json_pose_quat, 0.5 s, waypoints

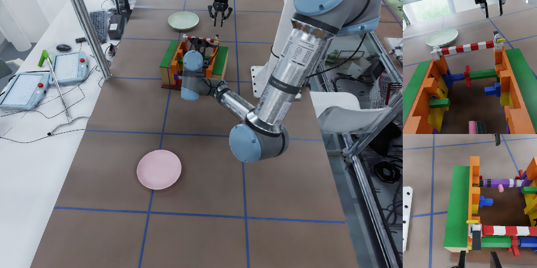R 338 -192 250, 8 51 -85, 98 -18 -1, 35. L 445 94 211, 1 -76 -65, -97 14 -17, 0. Camera 377 1112 1026, 3 -58 -82, -100 -4 0
{"right": {"position": [0.338, -0.192, 0.250], "rotation": [0.177, -0.739, -0.617, -0.204], "gripper": 0.035}, "left": {"position": [0.445, 0.094, 0.211], "rotation": [0.259, 0.566, -0.709, 0.330], "gripper": 0.000}}

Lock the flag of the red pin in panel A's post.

{"right": {"position": [0.337, -0.206, 0.270], "rotation": [0.177, -0.739, -0.617, -0.205], "gripper": 0.034}, "left": {"position": [0.463, 0.128, 0.193], "rotation": [0.252, 0.564, -0.707, 0.344]}}
